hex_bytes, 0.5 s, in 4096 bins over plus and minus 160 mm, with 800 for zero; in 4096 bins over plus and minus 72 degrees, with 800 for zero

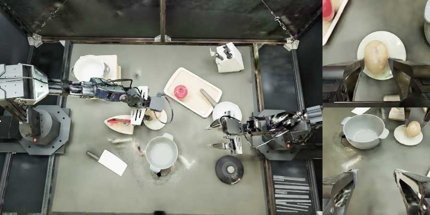R 174 889 150, -82 58 -6, -7 1 100, 53. L -41 964 261, 46 88 -9, -17 -1 -99, 39. Camera 1001, 0 96 28, 100 0 0

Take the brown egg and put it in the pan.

A3CA5C9B06AE958898000D1F8E56A17DA82B8446C7
